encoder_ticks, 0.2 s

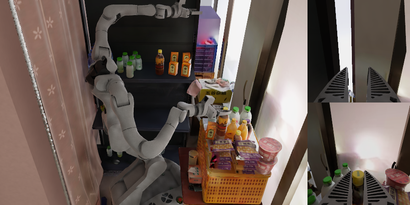R joints -85 -51 -3 -131 67 -34 -41, 661 -282 664, 97 -1 -26, -1 -100 0, 31. L joints -77 45 154 -92 -137 7 29, 782 381 1086, 97 17 -16, 17 -98 0, 58. Camera -281 -1383 1661, 31 77 -56, 93 -37 0
1081,1471,2012,555,2813,1664,1577,31,1171,2557,3802,1005,492,2127,2383,58

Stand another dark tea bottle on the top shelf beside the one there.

1090,1465,2047,438,2916,1591,1487,0,1171,2557,3802,1005,492,2127,2383,59
